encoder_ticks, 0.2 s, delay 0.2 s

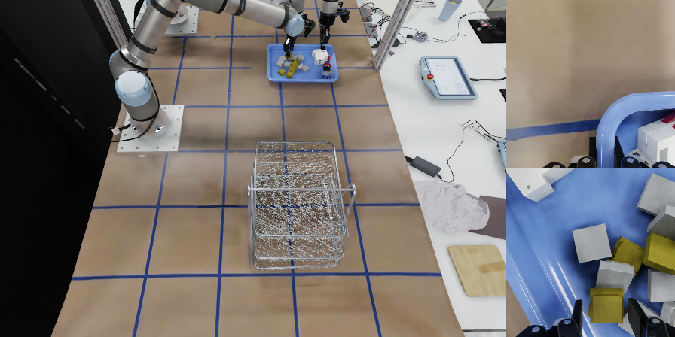R joints 116 -47 76 -120 -91 51, 604 68 39, 0 1 -100, -42 -91 -1, 45. L joints -94 -142 -64 -63 75 -3, 775 122 20, -1 -26 -96, -2 -96 26, 16. Camera 430 -1127 988, 0 49 -87, 100 0 -1
3368,1519,2916,678,1017,2624,45,978,433,1314,1336,2902,2017,16

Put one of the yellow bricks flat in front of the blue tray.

3367,1522,2920,670,1017,2629,17,978,433,1314,1335,2902,2017,0
